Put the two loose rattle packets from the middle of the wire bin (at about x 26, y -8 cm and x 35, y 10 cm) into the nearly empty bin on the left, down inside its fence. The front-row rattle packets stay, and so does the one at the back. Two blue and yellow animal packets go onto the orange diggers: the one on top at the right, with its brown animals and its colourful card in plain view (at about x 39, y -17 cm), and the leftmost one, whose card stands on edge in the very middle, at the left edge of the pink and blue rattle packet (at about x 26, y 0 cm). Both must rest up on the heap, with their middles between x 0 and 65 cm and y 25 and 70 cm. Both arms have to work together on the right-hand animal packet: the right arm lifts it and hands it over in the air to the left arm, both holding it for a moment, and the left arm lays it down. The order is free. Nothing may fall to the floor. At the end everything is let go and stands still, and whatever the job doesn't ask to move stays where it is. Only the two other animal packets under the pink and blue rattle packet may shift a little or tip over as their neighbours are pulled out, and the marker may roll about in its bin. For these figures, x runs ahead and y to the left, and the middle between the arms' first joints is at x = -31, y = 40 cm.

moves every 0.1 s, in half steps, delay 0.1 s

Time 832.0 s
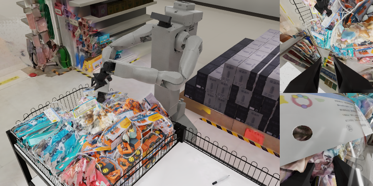C534 R380833663433571480427431500035e430736765 L416730614442581505558546432034e553708598

R488502484
R492504488
R498508494500500500465
R500506494500500500465
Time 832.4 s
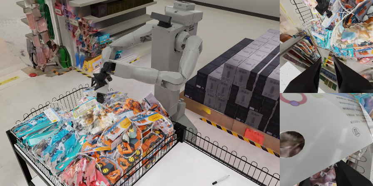C534 R377833661432570480428431501021e430736763 L416730614441581505558546433034e554708598

R503506495500498500479
R503504497
R504502496
R504502496
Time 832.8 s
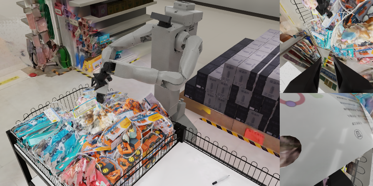C534 R377833661432570479428430501001e430736762 L416730615441581506558547433034e554709598

R503500497
R503500497
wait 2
R504496499
R503492500
R505480503
R508470506
R511456506
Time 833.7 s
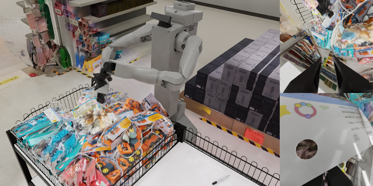C534 R381832659433571478427431499001e429735763 L416730615441581506558547433034e554709598

R502444511
R502434511497498503500
R502428509496494504500
R504424510496492504500
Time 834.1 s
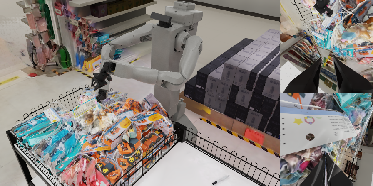C534 R384821660434571475427432499001e427730769 L416730615441581506558547433034e554709598

R502420509497490505500
R505418509497490505500e481448539
R505418509494490505500
R504412502493488507500
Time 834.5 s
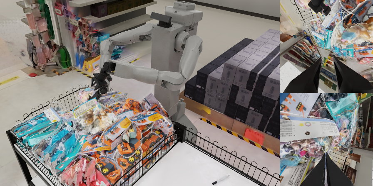C534 R387808661435569468428430496001e424722776 L416730615441581506558547433034e554709598

R505416503493484507500
R507416499490478506500
R507416496488476508500
R504416496487474509500
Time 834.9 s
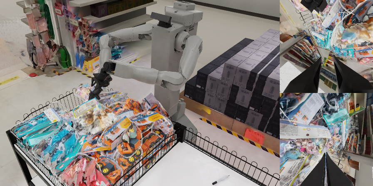C534 R391793660439565454432428489001e422714785 L416730615441581506558547433034e554709598

R506416495485474510500e507470556
R509416495484474509500e510476556 L501498501503500500500
R510422499487474509500 L503496503504500502500
R518440505491472505500 L505490509511498506500
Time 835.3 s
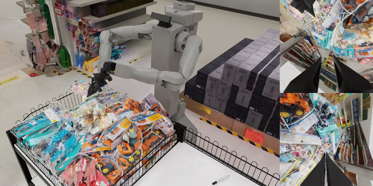C534 R394777657447555435439423484001e423708794 L417729615441580507557548433034e554709597

R513426499487472509500 L508486515516496509500
R508410491482474510500 L513480521525496513500
R509410492484474509500 L517478525530496513500
R510418494487472509500e512482538 L520474528533494516500
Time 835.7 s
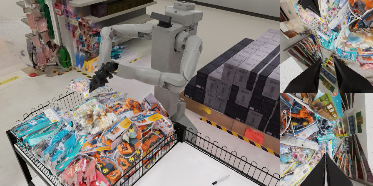C534 R399765656461548421445419478001e425702801 L418724620434572518554563444034e558713597

R512418495487472509500e513484536 L518474529533494516500
R510424496484474509500 L521476532536494516500
R518440502488474505500 L521476532536494516500
R516430497487474506500 L521476532536494516500
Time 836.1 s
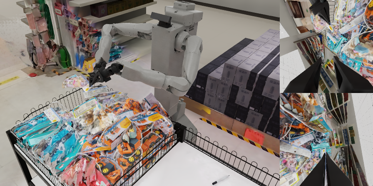C534 R403751654477539411454415475001e426699807 L421716626424557531546581465034e565720597

R512414492484472509500 L519478534536496516500
R510408491482472510500 L516478534534496518500
R512416492485474510500 L517482531533494516500
R510422494487474509500 L510494529535494515500e518564532
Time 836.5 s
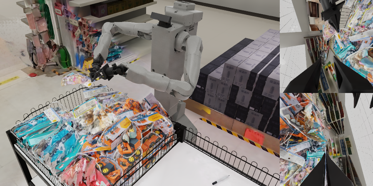C534 R409736652495528404463410475001e427696809 L424709633416537540536593488034e570729599

R510420494485474508500 L501502528536496516500e512568538
R500444494488486505500 L497512521524498508500
R499452496491488505500 L493524522517500504500
R506456498493484504500 L491516516515498505500
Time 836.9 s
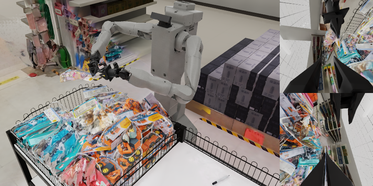C534 R411725651509522403470408476001e427694809 L425712635413524543529595506034e573738604

R507450496491484505500 L489506512516498509500
R500458494491492505500 L493504507511500506500
R499468496493492504500 L494506505508500503500
R500472497494492502500 L493510504507500502500
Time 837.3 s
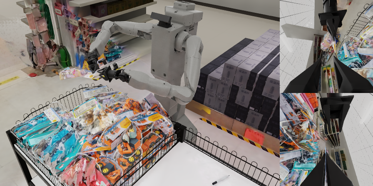C534 R413719651517518403474406478001e426694809 L423711637411516543524596514034e573742607

R500470497494494502500 L494506505507500502500
R502468496494494502500 L494506505
R502474496494494502500 L496504504504500502500
R499478496 L494502502
